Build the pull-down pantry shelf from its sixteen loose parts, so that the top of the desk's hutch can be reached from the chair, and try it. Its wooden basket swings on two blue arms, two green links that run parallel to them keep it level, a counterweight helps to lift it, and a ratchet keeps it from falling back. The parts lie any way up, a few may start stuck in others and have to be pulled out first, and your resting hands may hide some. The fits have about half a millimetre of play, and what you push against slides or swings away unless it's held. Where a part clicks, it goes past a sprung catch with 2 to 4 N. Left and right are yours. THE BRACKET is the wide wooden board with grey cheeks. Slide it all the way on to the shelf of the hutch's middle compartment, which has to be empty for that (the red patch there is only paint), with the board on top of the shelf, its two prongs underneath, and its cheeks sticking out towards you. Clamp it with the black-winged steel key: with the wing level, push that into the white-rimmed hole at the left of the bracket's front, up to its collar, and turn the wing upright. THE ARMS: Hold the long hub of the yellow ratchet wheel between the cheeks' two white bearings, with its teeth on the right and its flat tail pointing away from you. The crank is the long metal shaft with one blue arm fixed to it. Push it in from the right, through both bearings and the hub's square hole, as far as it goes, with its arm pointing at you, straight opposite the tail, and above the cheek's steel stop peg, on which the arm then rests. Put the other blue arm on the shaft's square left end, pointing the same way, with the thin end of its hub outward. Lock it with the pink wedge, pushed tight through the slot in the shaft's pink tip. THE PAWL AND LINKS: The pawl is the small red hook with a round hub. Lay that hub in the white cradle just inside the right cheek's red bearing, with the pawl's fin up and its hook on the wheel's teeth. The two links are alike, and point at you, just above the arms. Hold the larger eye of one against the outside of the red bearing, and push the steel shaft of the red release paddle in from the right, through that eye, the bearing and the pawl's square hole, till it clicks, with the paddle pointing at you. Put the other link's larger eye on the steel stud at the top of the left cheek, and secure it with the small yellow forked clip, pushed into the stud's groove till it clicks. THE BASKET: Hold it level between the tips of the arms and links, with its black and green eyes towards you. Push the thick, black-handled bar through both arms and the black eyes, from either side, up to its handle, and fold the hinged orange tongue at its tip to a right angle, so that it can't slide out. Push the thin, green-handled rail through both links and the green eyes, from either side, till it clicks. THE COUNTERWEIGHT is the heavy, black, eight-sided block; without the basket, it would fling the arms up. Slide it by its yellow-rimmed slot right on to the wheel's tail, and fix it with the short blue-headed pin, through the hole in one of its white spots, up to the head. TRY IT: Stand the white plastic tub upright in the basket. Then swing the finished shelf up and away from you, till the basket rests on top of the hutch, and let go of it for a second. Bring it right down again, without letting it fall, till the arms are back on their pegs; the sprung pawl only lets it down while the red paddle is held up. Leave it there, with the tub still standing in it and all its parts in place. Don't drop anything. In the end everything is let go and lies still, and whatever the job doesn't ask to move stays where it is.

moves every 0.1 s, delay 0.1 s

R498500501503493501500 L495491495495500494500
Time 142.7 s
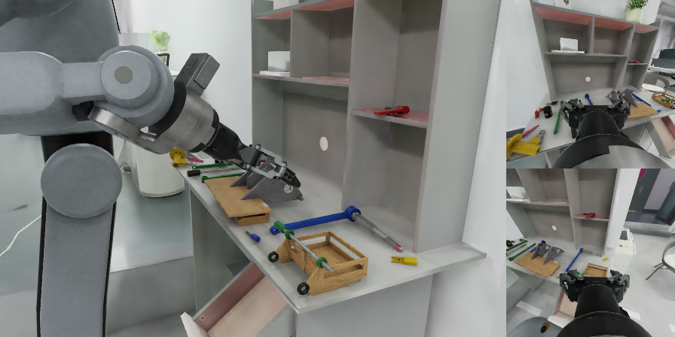C516 R514553408563557553565498424102e380514348 L447555554596527511513496401102e312508483

R496501502506486502500 L490481491491500488500
R499503496505484502500 L488485491488500490500e486478508
R499503496505484503500e532489466 L492487490486501492500e482474520
R499503497505485504500e536488466 L498491486485503497500
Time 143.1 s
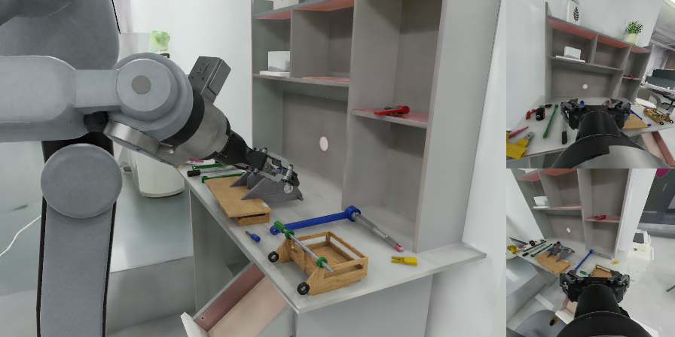C516 R512552410549553569579506439102e387512341 L444547551599514508511480403102e310504484

R498505497505485506500 L503492486484503500500
R498505498504484507500 L509492486485504504500e487479530
R499504499503484507500 L513494486486505508500e487477539
R498503499503485509500 L516497483488506511500
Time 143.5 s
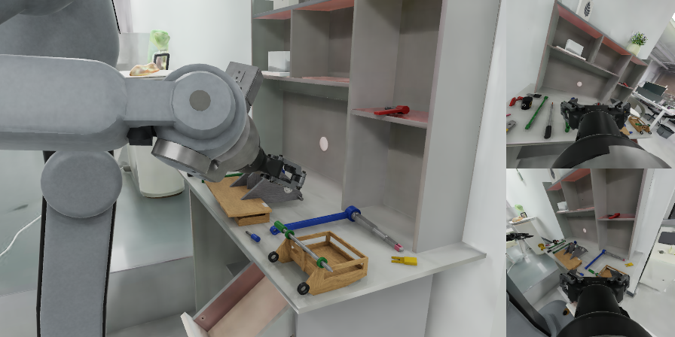C516 R510553410526551582590517460102e403508329 L446544545598517501508458410102e305497493

R498503499502486510500 L517498486490505512500
R498504499501486511500 L518499488492505514500
R497504500500486511500e554472480 L518500489494505515500
R498504499498487512500e556464481 L517499490496504515500
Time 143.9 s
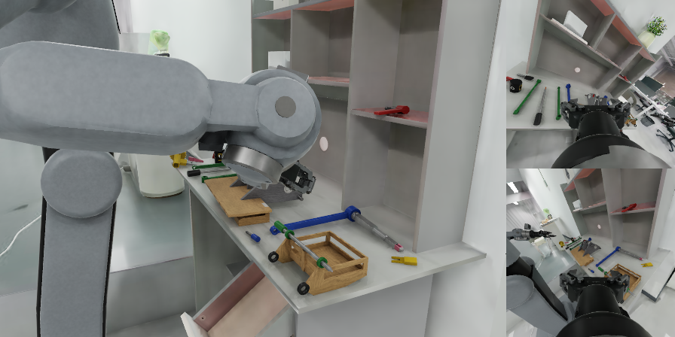C516 R508553410500550587593532481102e423503322 L452545540592537490513446417102e305494508

R496505498496487513500 L515501491498504516500e509492556
R496505499494489514500 L514501492499504516500e512487564
R496504500493491514500e558453496 L510505492500504518500
R496503499491492514500e560442500 L510504494502503517500
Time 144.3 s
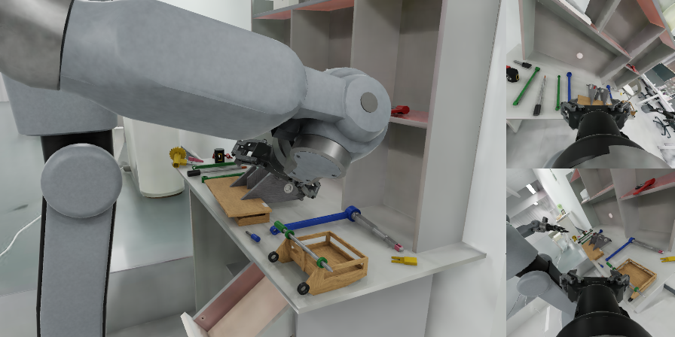C516 R505553411473551582586551496102e447488317 L458548537577561484525447419102e311490534

R495507496488492514500 L510503495503504516500e533470572
R496506497487495512500 L507505495503503517500e541465571
R497502501487497512500 L505506497504502517500
R498499505487499510500 L505506497505502517500
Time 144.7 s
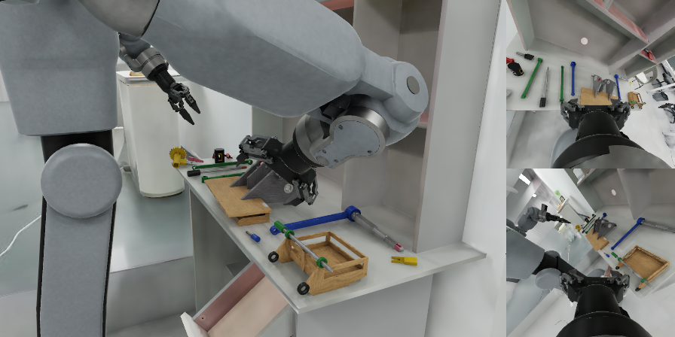C516 R503556409458558569576565492102e461479319 L460550535561577483534455417102e325481558

R499499505486500508500e526474507 L506505500506502517500e561464552
R498499506492500504500e527460505 L506507502506502517500e565463544
R497503495490502503500e521452503 L504505502504501509500
R499501493489503504500e517456503 L503501504
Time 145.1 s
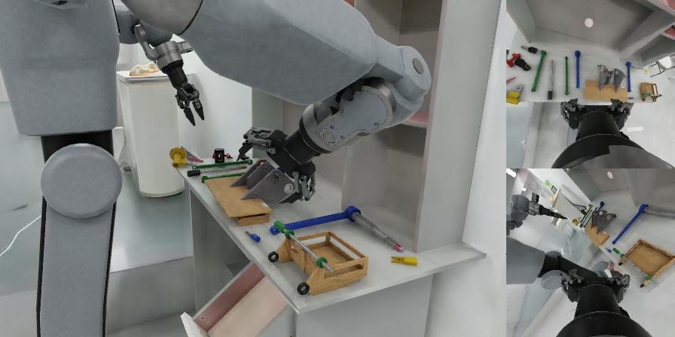C516 R502556413452562561570569485102e468478322 L461553534541590487540470414102e348469578

R499502490487504505500e524443510 L501505502503499507500
R499500493486505504500e528433515 L501505501502500507500
R499501491481508503500e535407527 L505505502504501508500
R500501486476510503500e536396533 L503508502505499512500
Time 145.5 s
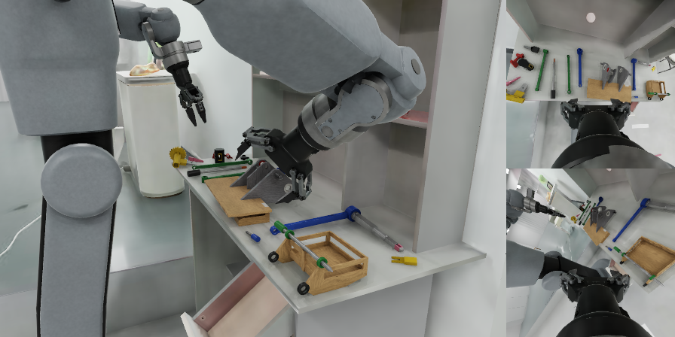C516 R500556417448563558568571482102e476468325 L462555534531595491544477413102e360463583

R502501477474511502500e531391535 L505507502505500510500
R505501467468515499500e527376544 L503504504502500504500
R509501458463519496500e519369551 L501502503
R512500452461522492500e507372551
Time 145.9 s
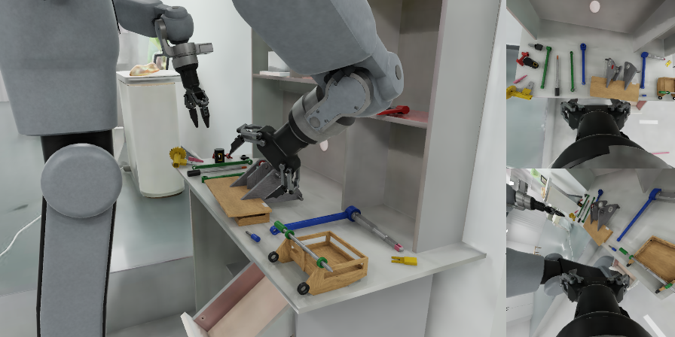C516 R496558424447568550565571472102e485449335 L463556535523597495545485412102e371458586

R512500451462523490500e496385550
R507498458467521489500e488409543
R497498476477513490500e488441534
R490500494485508492500
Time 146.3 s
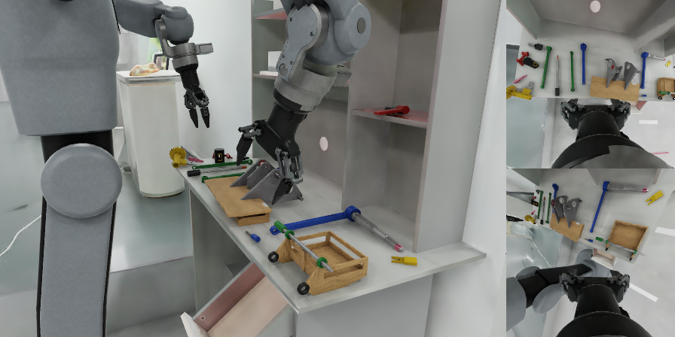C516 R501558413468589531560545433102e486421349 L463556535523597495545485412102e371458586

R491501499487508491500
R494499500493504495500e499479524
R494499500e501488516
R499501497
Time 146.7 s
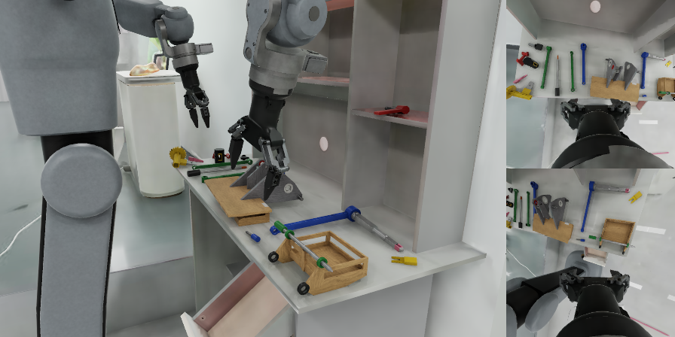C516 R499558412479596520557529423102e485410358 L463557535523597495545485412102e371458586

R499501499
hold
hold
L505511491502501500460
L511522483503502500460
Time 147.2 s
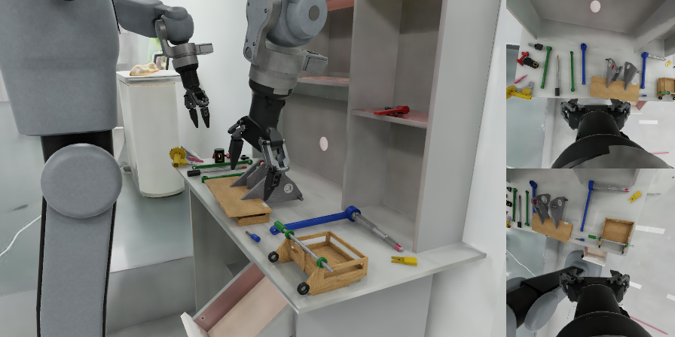C516 R498558412479596520557529423102e485410359 L464558534523597496545486412091e376457586

L510526480503503500460
L515524484504503500460
L520522484504503501460
L524519486503502500471
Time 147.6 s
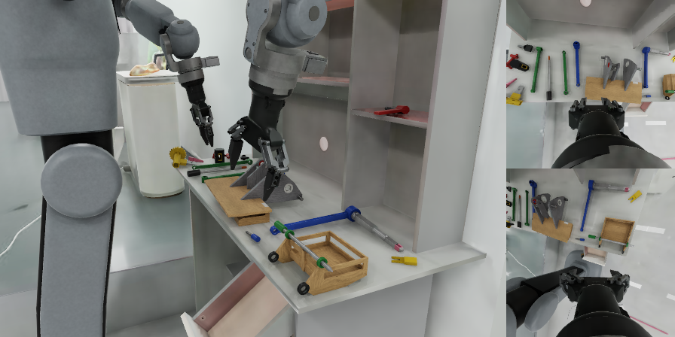C516 R498559412478596520557529423102e485410359 L469567527523597499541490409039e393455586

L527516486503502499486
L529514487504502499500
L530513486504502499500
L528512485503502500500
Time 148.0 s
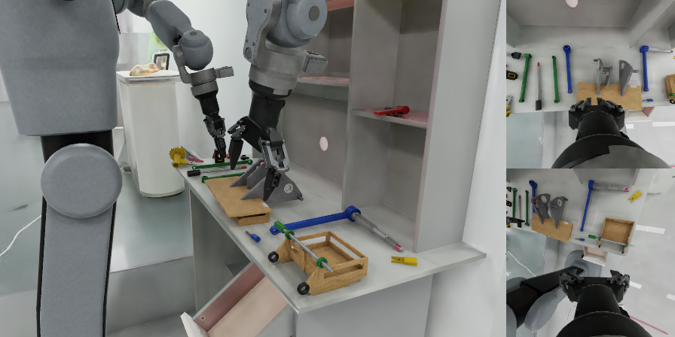C516 R498559412479596520557529423102e485410359 L482575520524597504537495407018e416455582

L525510485503502500500
L522507487503501499500
L516506489e521509490
L512507493502500500500e515509492
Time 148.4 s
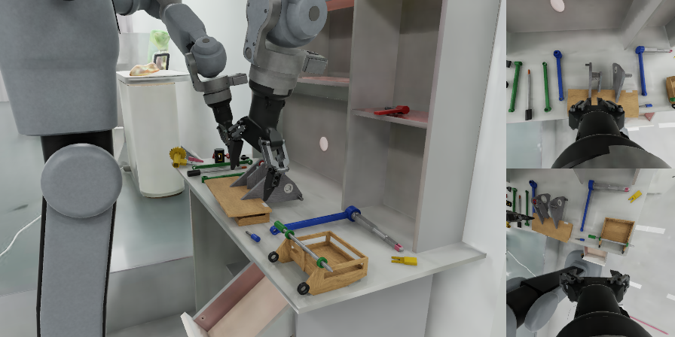C516 R498559412479596520557529423102e485410359 L489578514524597506535498406018e428457576

L509508496
L507507496
L506506498
L506505498500501499500
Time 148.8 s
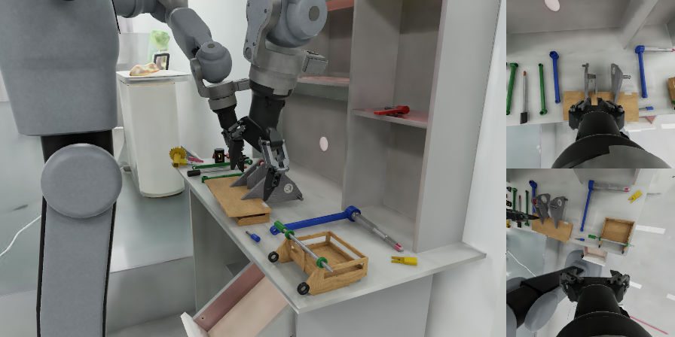C516 R498559412479596520557529423102e485410359 L492582512524597508535499406018e433460574

L506504498
L504505497
L504505497501500500500e510498493
L503503499e508496494
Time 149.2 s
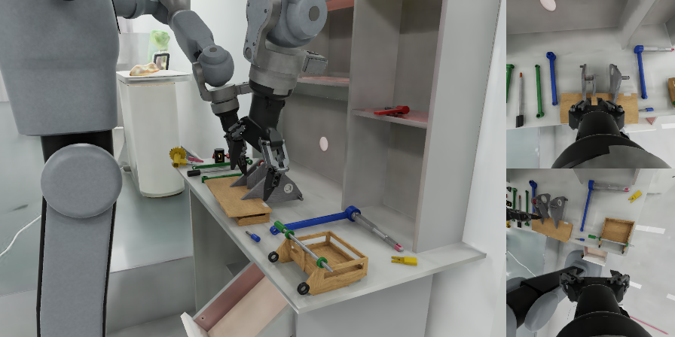C516 R498559412479596520557529423102e485410359 L494584511524597508534499406018e435461573

L502500501
L502499501
hold
hold
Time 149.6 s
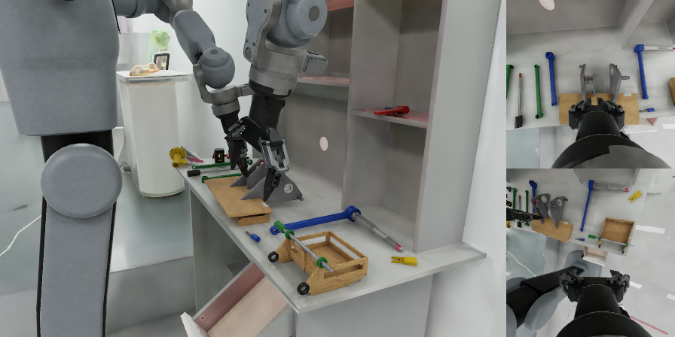C516 R498559412479596520557529423102e485410359 L495584511524597509533500406018e437461571

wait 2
L503507502
L505513502
L502513503
L502510502
L502510501
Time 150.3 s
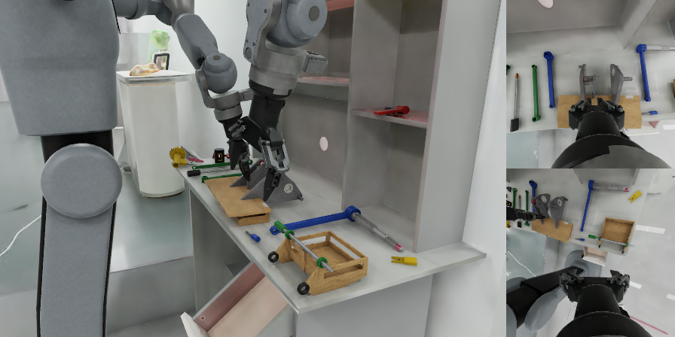C516 R498559412479596520557529423102e485410359 L497588511525596509534500406018e439462570

L501510501e507498495
L500506501e506495495
L501504503
L502506502
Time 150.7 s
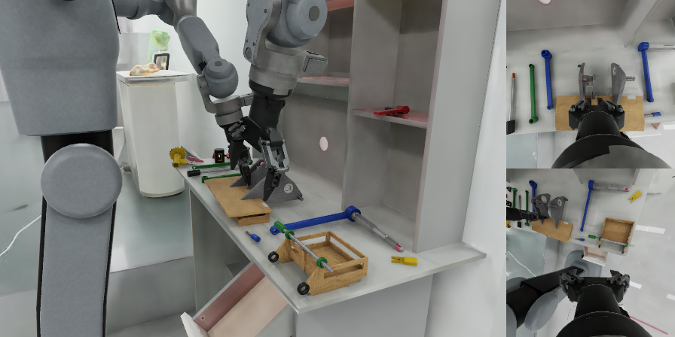C516 R498559412479596520557529423102e485410359 L497591511525597508534500406018e440463569

L501508501
L500508501
L500505501500500501482
L500502500500500501482e504497497
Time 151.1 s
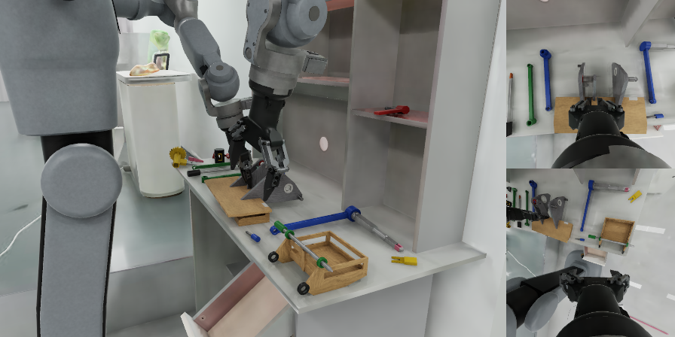C516 R498559412479596520557529423102e485410359 L498594512524597509534500406009e441463568

L499501500500500500491e503497498
L499501500500500500494
L499501499500500500494
L499501500500500500494
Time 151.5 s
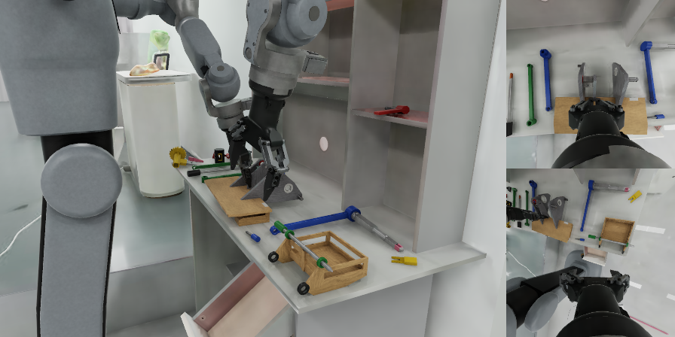C516 R498559412479596520557529423102e485410359 L498594512524597509534500406007e441462568

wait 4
L499488499
L499476500
L503468499
L505467498
L502473499501505498494
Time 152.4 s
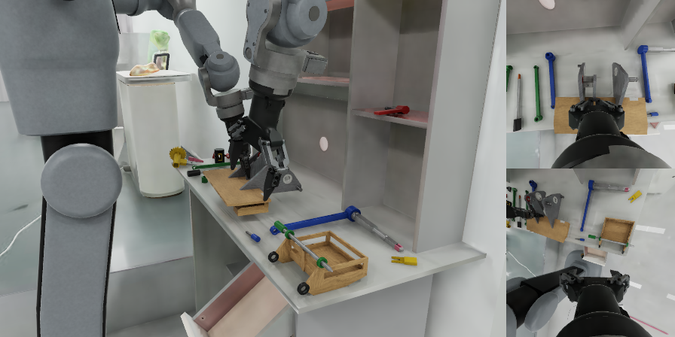C516 R498559412479596520557529423102e485410359 L497584512523597509534501406007e439457570

L502477500502509497494e488493508
L501483502504513496494e488496508
L502487502504515495494
L500489502504516495494
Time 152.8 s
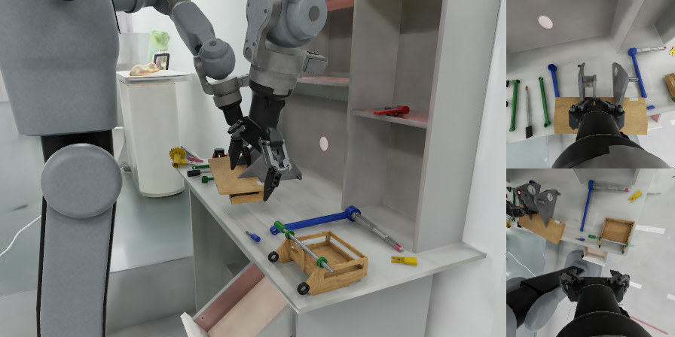C516 R498559412479596520557529423102e485410359 L498577514530595509517504402007e435454572

L500490503505517495494
L500490503505517495494
L500490503505516495494
L500490504505516495494
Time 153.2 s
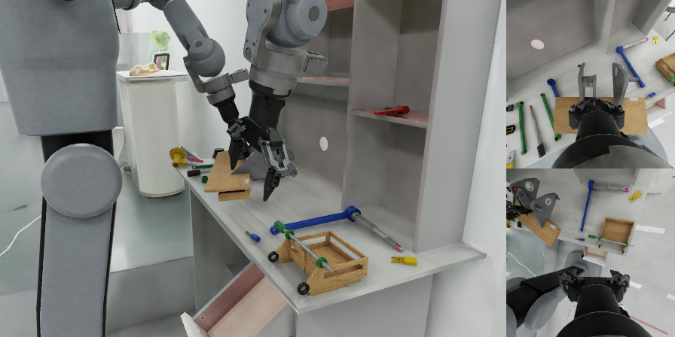C516 R498559412479596520557529423102e485410359 L498574516538592508496510401007e431450574

L500490503505517495494
L500489503505516495494
L501489503505516495494
L501489503505517495494
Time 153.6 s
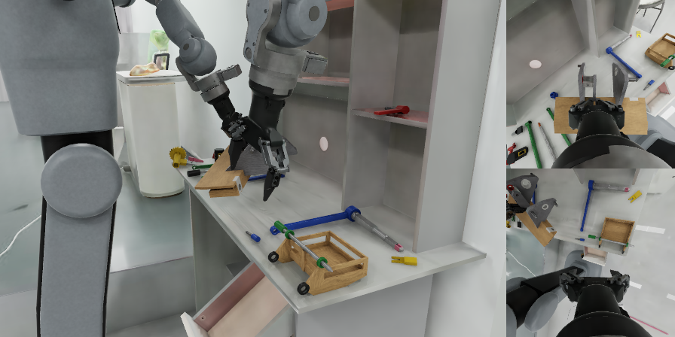C516 R498559412479596520557529423102e485410359 L498570518547588504469520407007e425446576

L501490505505516495494
L501490505505516495494
L500490504505516495494e489481499
L501489504505516495494e490479498
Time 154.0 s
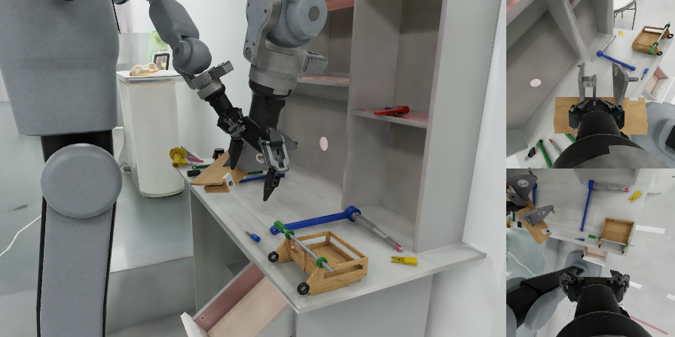C516 R498559412479596520557529423102e485410359 L498567520553585498450529419007e420441577

L502489504505516495494
L502489505505516495494
L502489505505516494494
L502489504505516494494
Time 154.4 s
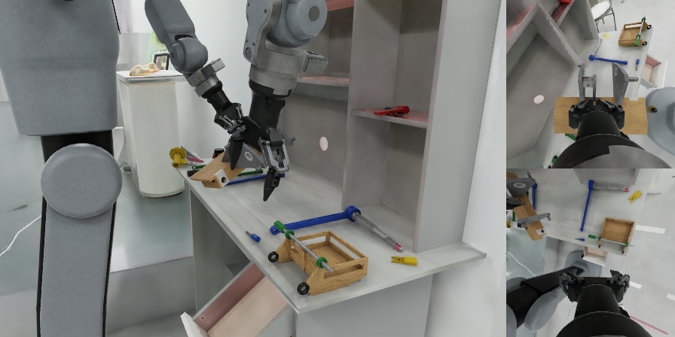C516 R498559412479596520557529423102e485410359 L499564521557582491435538434007e416436577

L501490504505516495494
L502489505505516495494
L504488507505515494494
L505488507505515494494
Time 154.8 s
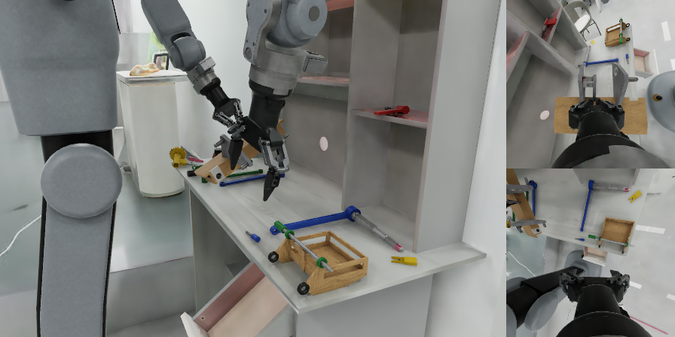C516 R498559412479596520557529423102e485410359 L498561523559579482424547455007e411431577

L504489506505516494494
L504489506505516494494
L503489507505515494494
L504489507505515494494
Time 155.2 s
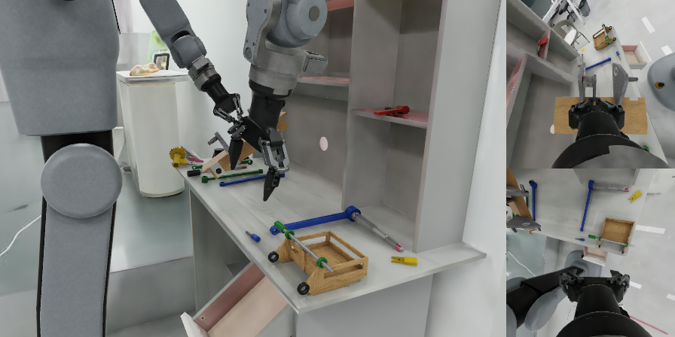C516 R498559412479596520557529423102e485410359 L499558524559576473419555479007e407426576

L504489507505516494494
L505489507505516494494e489498501
L505489507505515495494e490499502
L505491505502508496494
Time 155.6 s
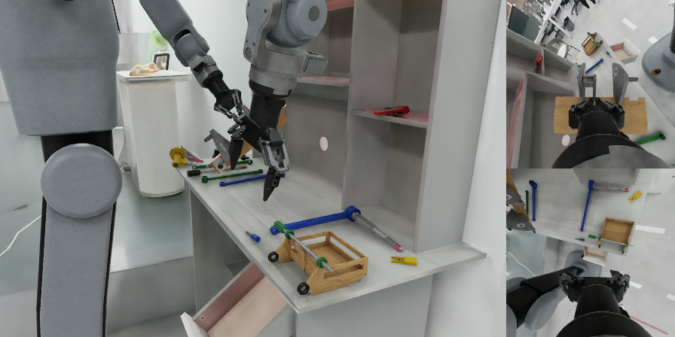C516 R498559412479596520557529423102e485410359 L499554526556574464421561503007e404424576

L506494503
L503497500
L503496499
L503496499
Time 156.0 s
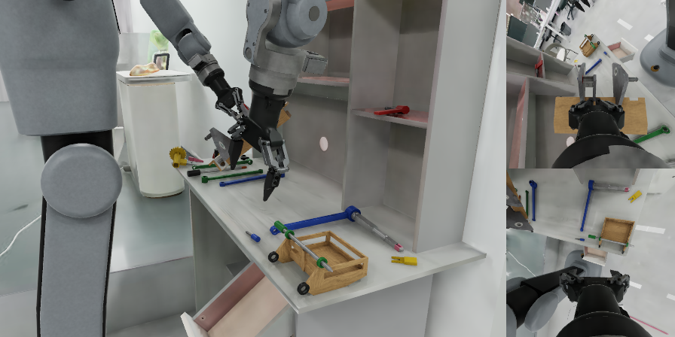C516 R498559412479596520557529423102e485410358 L499553527556574463422563507007e403424576

L503496499
L504496499
L504496499
L503497499
L503497499
R498502515505500499460 L503497499
R496504530510500499460 L502498499
R492505535512500499460 L501498499
R494504536512500499479e509515494
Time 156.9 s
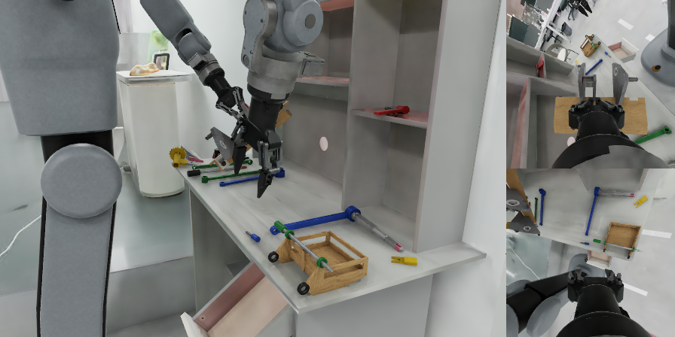C516 R498560422481593531557536426061e487414356 L500553527557573462423563507007e403424576

R494503537512500499490e510517495
R495503536511501499500
R494503536511501499500
R495503536512500499500
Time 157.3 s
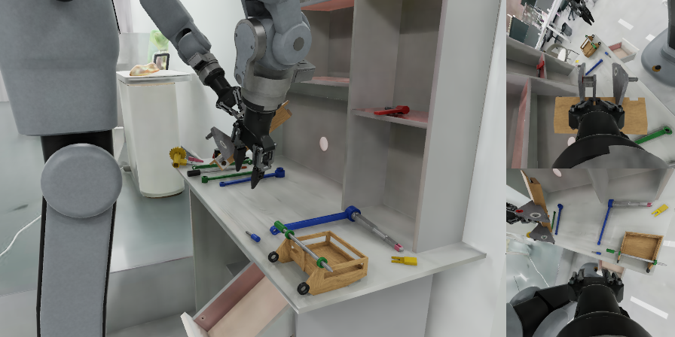C516 R497561435483588545557546432052e490420354 L500553527557573462423563507007e403424576

R495502535512500499500e509531485
R497501535512501499500e509532487
R498500537513501499500
R498500536512500499500
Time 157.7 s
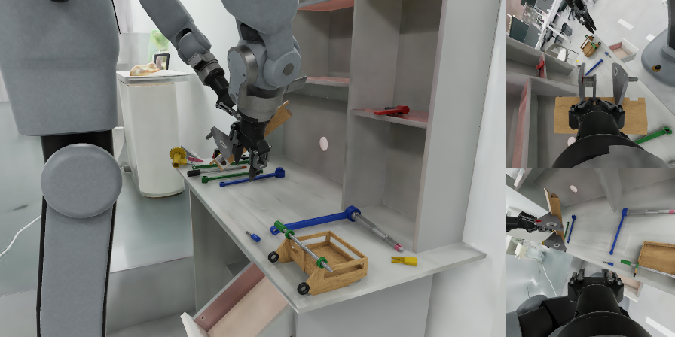C516 R496561450485579560558556441052e494431350 L500553527557573462423563507007e403424576

R498501535511500499500
R499500536512500499500
R498500534512500499500e513528504
R499501534511501498500e513529505
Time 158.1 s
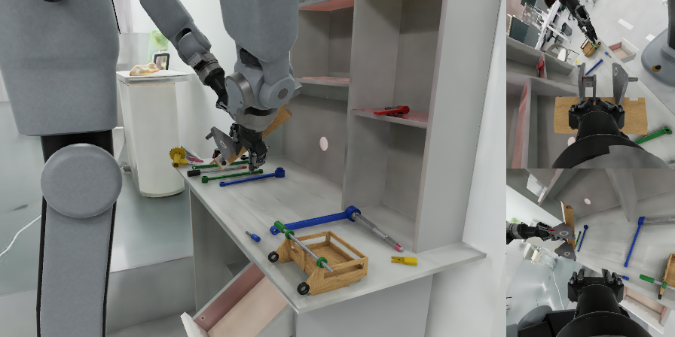C516 R496560465487567573559564451052e500440353 L500553527557573462423563507007e403424576

R500499536511501499500
R499499536511500499500
R501500535511500499500
R499501535511500499500e513530515
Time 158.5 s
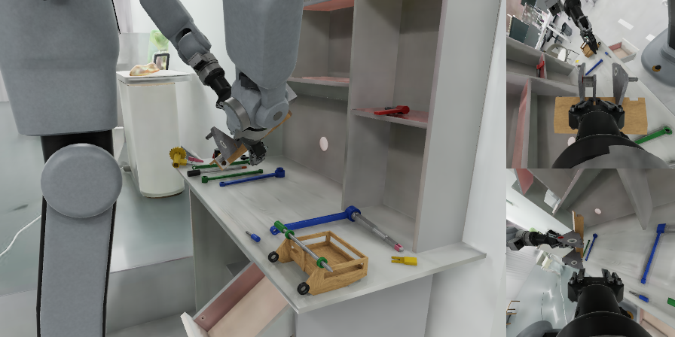C516 R496559480489554583560570462052e506451358 L500553527557573462423563507007e403424576

R500500535510501499500e511531514
R500500535510501499500
R501499536511500499500
R500501535510500499500
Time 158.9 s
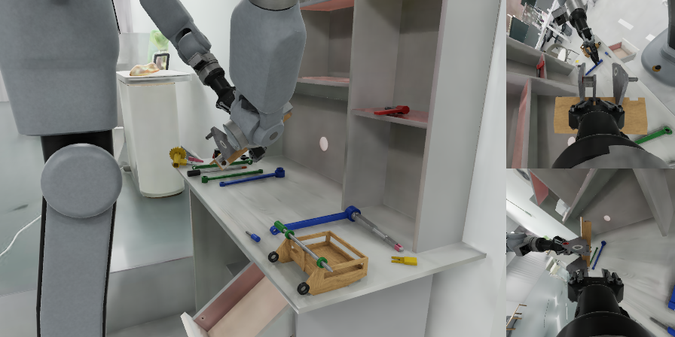C516 R496559496491539592561575475052e512464367 L500553527557573462423563507007e403424576

R501501535509501498500
R501500534509500499500e504531518
R501500530508500499500e502530514
R502501521505501499500
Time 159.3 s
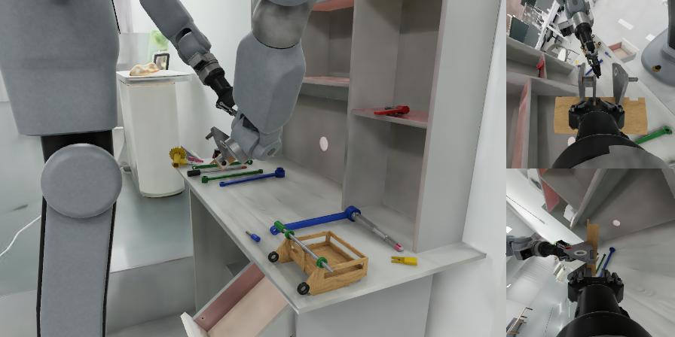C516 R497558509492528596563576483052e514473375 L500552527557573462423563507007e403424576

R500501517503500500500
R501501516
R501501514502500500500
R500500512
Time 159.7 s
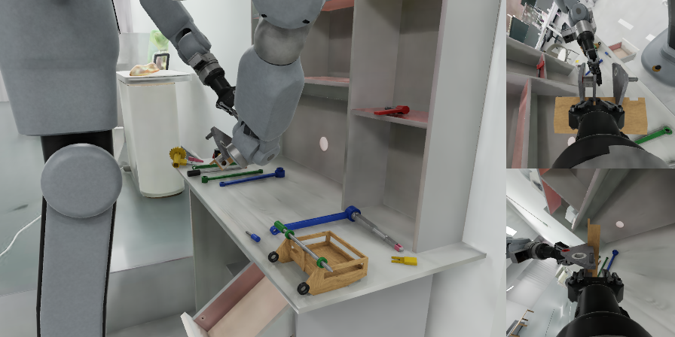C516 R497559516492523597563577487052e515479380 L500552527557573462423563507007e403424576

R500501509501501500500
R501500508e499508502
R500501506501500500500e499508501
R501501506
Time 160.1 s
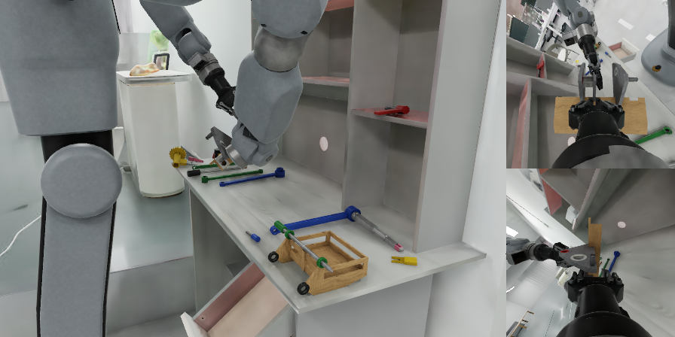C516 R497559520493522597563577487052e515481382 L500552527557573462423563507007e403424576

R500501507
R500500506501500500500
R500500503
hold
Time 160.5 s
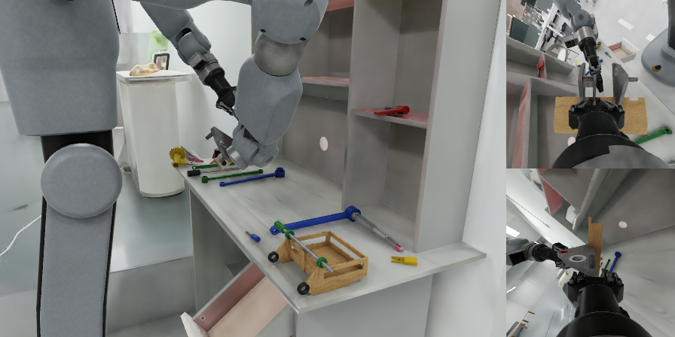C516 R497559521493521597563577488052e515483383 L500552527557573462423563507007e403424576

hold
hold
R500502508
R499505514
R499504511
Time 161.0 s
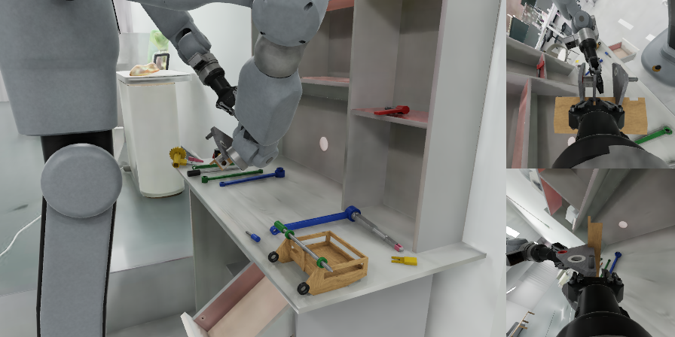C516 R496560524493521598563577488052e515484385 L500552527557573462423563507007e403424576

R500504509
R501503509
R500502509
R501502505
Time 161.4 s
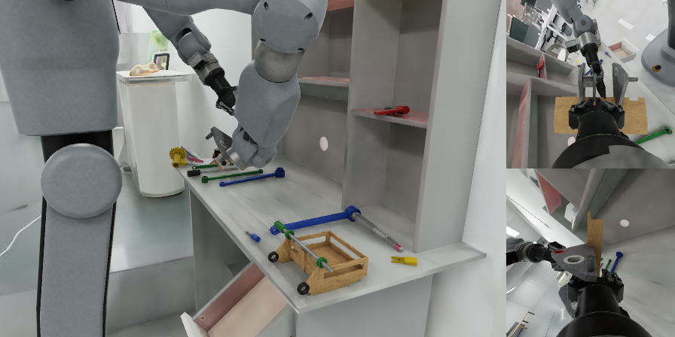C516 R496561528493521598563577488052e515485389 L500552527557573462423563507007e403424576

R500502504
R500502505
R500501506
R500502506e498506501
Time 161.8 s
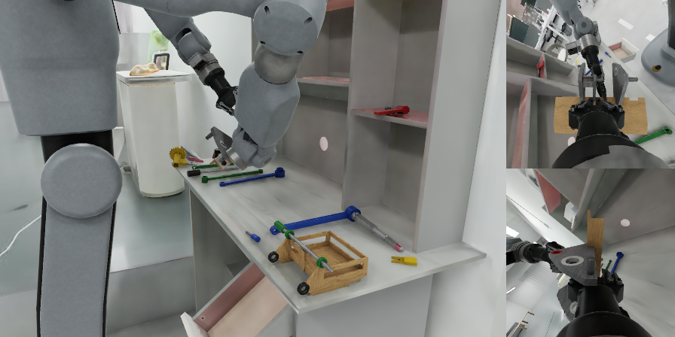C516 R496562530493521598563577488052e515487390 L500552527557573462423563507007e403424576

R500502505e498506500
R500501502500501500460
R500501500500501500460
R499500500500500500461
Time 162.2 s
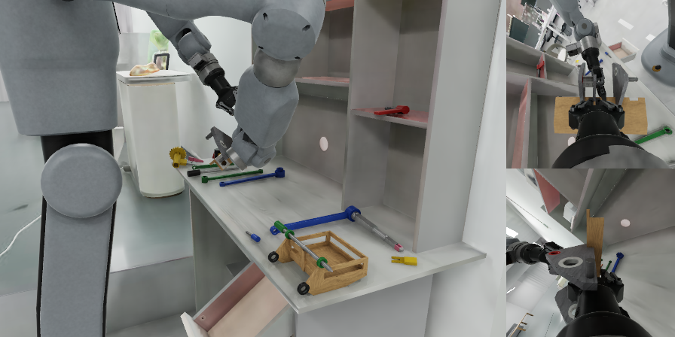C516 R496562531494521598563577488041e515488391 L500552527557573462423563507007e403424576

R499500500500500500460
R499501500500500500460
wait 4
L500500500500500500514
L500500500500500500512
